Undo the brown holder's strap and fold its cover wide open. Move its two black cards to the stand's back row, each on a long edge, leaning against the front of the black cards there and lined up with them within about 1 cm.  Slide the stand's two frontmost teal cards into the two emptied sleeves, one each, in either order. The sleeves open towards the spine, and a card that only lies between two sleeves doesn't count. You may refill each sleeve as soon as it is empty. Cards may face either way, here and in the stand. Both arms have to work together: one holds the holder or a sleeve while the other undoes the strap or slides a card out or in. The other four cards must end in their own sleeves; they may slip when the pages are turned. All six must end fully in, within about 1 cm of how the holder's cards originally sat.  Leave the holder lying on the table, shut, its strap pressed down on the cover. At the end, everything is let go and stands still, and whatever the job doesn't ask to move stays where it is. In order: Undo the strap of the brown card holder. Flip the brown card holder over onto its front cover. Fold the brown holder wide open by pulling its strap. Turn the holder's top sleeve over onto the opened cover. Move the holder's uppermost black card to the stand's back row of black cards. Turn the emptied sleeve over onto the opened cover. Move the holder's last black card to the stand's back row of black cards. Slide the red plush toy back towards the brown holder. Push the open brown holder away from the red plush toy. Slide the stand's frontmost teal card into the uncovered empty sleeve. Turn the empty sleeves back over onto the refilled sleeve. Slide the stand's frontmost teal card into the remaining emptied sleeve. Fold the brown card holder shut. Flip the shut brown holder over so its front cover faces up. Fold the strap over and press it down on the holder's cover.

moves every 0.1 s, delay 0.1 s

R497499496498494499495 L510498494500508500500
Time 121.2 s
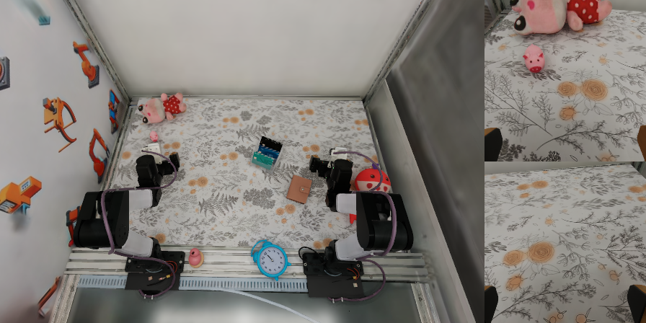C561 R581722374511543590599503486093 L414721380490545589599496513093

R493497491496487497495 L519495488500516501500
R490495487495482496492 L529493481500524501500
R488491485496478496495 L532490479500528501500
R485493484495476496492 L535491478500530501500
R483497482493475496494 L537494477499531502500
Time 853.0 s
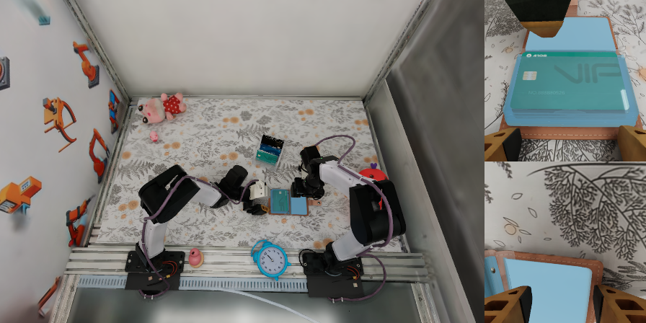C561 R553738339487599500599513498043 L522738333586551497497498400066

R497500498
R497500498
R497500499
R497500499
R497500499
R497500498
R497500499
R497499499
R497499499
R497499499
R497498499
R497498499
R497498499
R497498499
R497497499
R497497499
R498497499
R498497499
R498497499
R498497499
R498497499
R498497499
R498497499
R498497499
R498497499
R498497499
R498497499
R498497499
R498498499
R498498500
R498498500
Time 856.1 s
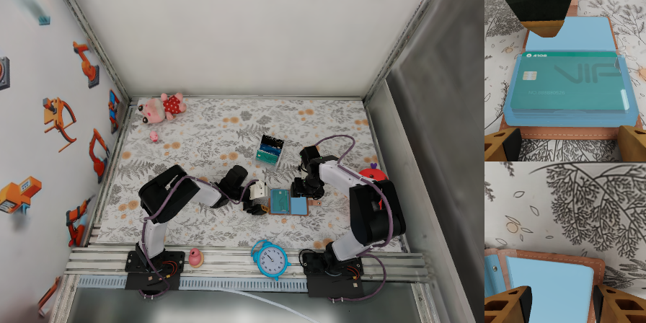C561 R552738339487599499599513498043 L522738333586551497497498400066

R498498500
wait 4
R498498500
R498497500
R498496500
R498495500
R497495500
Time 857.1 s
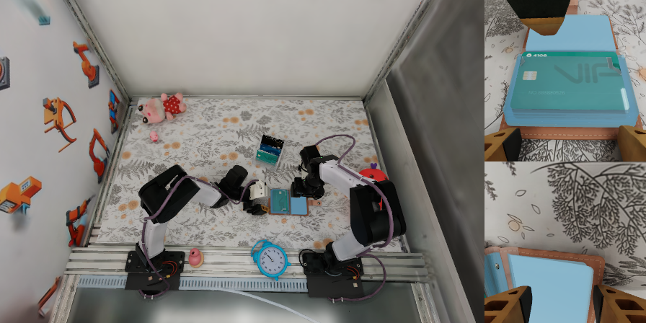C561 R552737339487599499599513497043 L522738333586551497497498400066

R497495500
R497495500
R497495501
R497495501
R496495501
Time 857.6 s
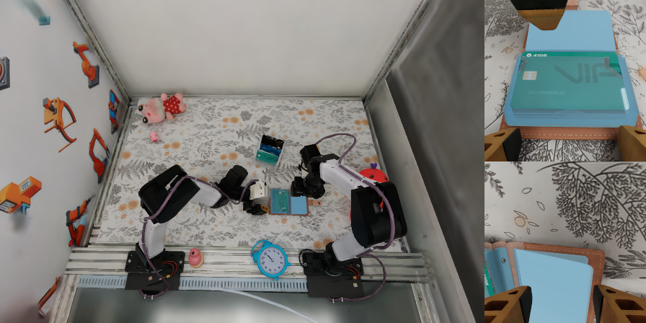C561 R552735339487599498599513497043 L522738333586551497497498400066

R496495501
R496495501
R497497501
R497499501
R497500502
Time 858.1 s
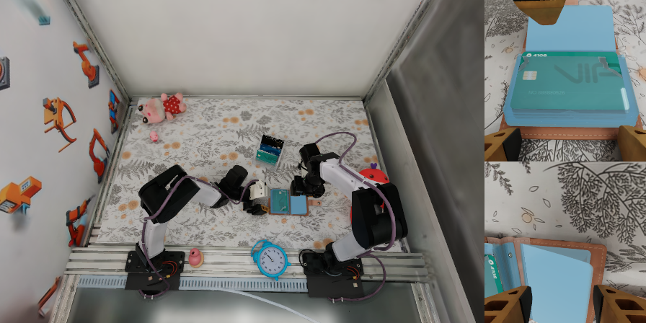C561 R551733339487599499599513497043 L522738333586551497497498400066

R498500502
R498500502
R498500502
R498500502
R498500502
R498500502
R498500502
R498500502
R498500502
R498500502
R498500501
R498501501
R499501502
R498498502
R497496502
R495494501
R494493501
R493493502
R492493502
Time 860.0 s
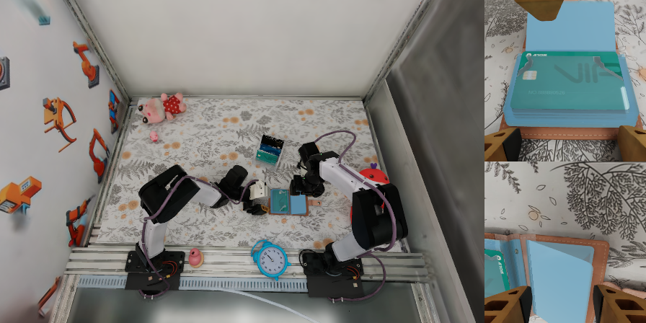C561 R550731339487599498599513498043 L522738333586551497497498400066

R491494502
R489494502
R489495502
R491497503
R503498507502502497500
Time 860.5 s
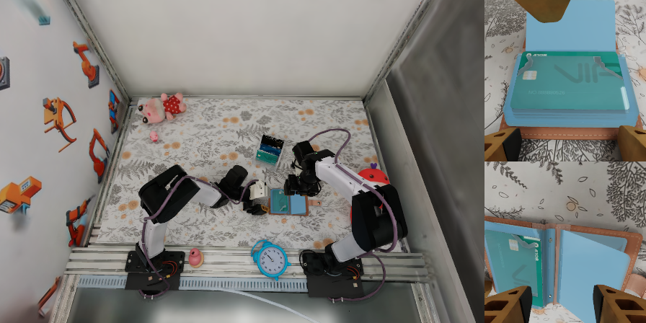C561 R543728338481598497598519501043 L522738333586551497497498400066

R510500508503503495500
R513502507502503494500
R514503507502503493500
R515503507502503493500
R515503507502503493500
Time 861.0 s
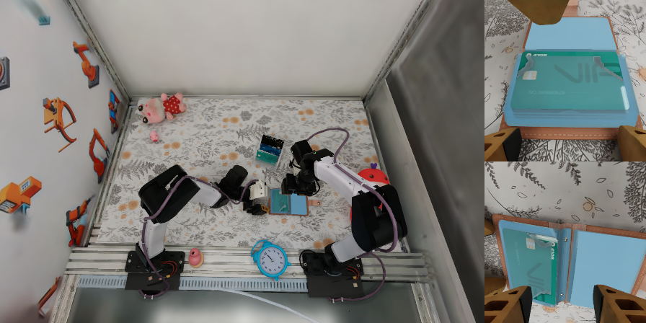C561 R541728338479598497598521500043 L522738333586551497497498400066

R515503507502503492500
R515503507503503492500
R516503507503502492500
R516503507502502492500
R517503507502503492500
R517503507502503492500
R517504507502503492500
R517504507502503492500
R513503505502502494500
R504501502501501498500
R500500500500500500500
R503501501
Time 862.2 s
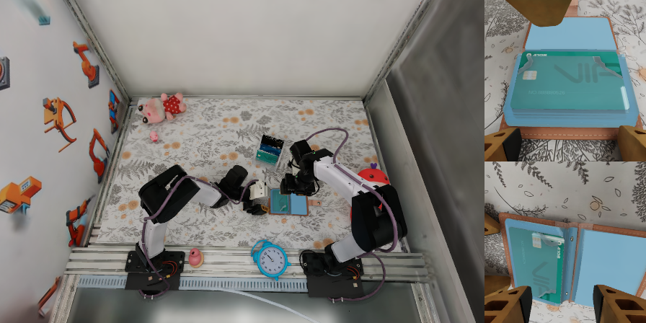C561 R539727337476597496597524502043 L522738333586551497497498400066

R509501504501502496500
R513502506502502494500
R514503506502502494500
R514503507503502494500
R514503507503502493500
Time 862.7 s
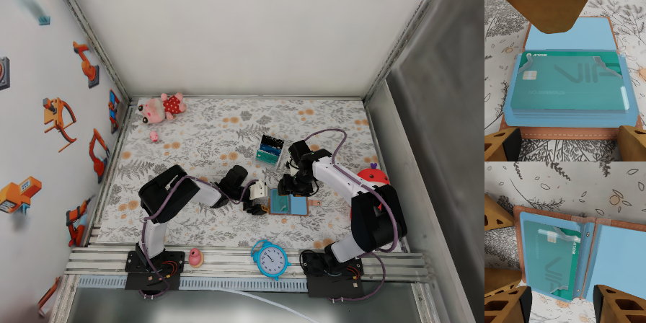C561 R537727336473596494596527502043 L522738333586551497497498400066

R515503507503502493500
R515503507503502493500
R515503507503503493500
R515503507503503493500
R515503507503503493500
R515503507503502493500
R515503507503502493500
R515503507503502493500
R523506509503504492500
R532509510504505490500
R537512511504506489500
R540515510504506489500
R533514507504503490500
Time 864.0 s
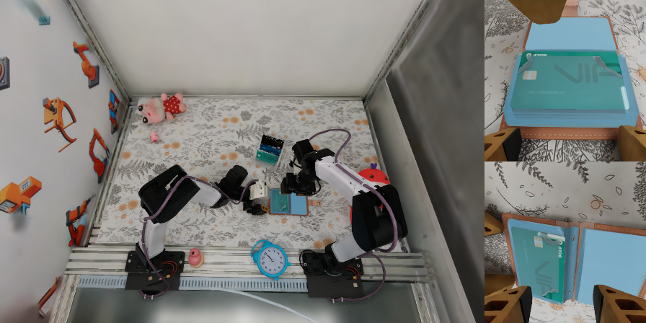C561 R542728338476597496597524496043 L522738333586551497497498400066

R529515506504501491500
R525516506504500491500
R523515506503500492500
R523515505503500492500
R523516505503499492500
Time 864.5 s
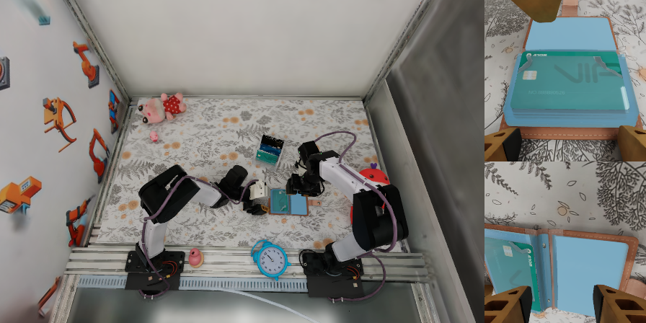C561 R546730339478597498597522495043 L522738333586551497497498400066

R523518503502499492500
R522517503502500492500
R520517503501500492500
R519517503501500492500
R518518502501500492500
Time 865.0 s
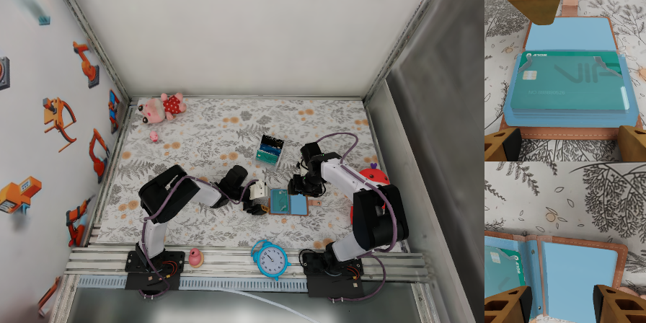C561 R548732339478598499598522496043 L522738333586551497497498400066

R519520501500500492500
R518519500499500492500
R518517501499500492500
R518515500500500492500
R518514500500500492500
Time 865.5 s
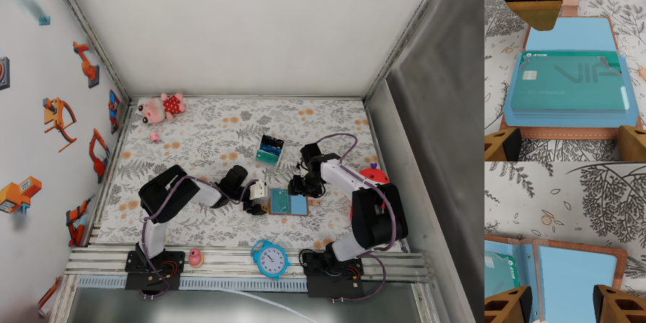C561 R548734340478598500598522497043 L522738333586551497497498400066

R518514500500501492500
R517513500500501492500
R517513500499501493500
R517513500499501493500
R517513500499501493500
R517513499499501493500
R517513500499500493500
R517513500499500493500
R516513499499500493500
R516513499499501493500
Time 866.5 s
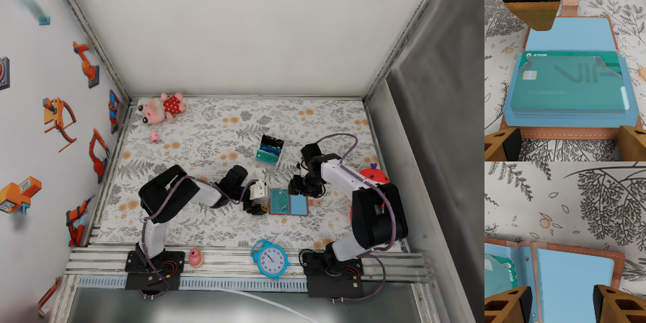C561 R549734340479598500598521497043 L522738333586551497497498400066

R516513499499501493500
R516513499499501493500
R516513499499501493500
R516513499499501493500
R514511499499500493500
R510507500500500495500
R506503501501499497500
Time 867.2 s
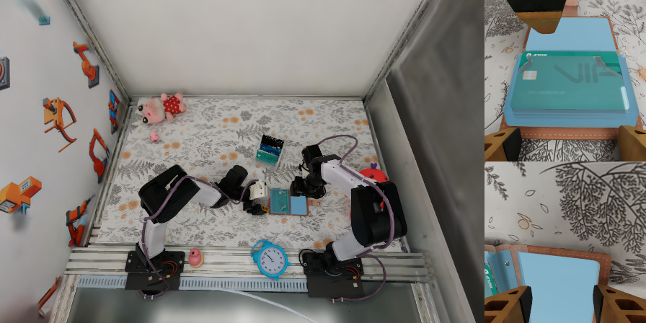C561 R552736339483599499598517496043 L522738333586551497497498400066

R504502501
R503502501
R503501501
R503501500
R503501500
R503501500
R503501500
R502501500
R502501500
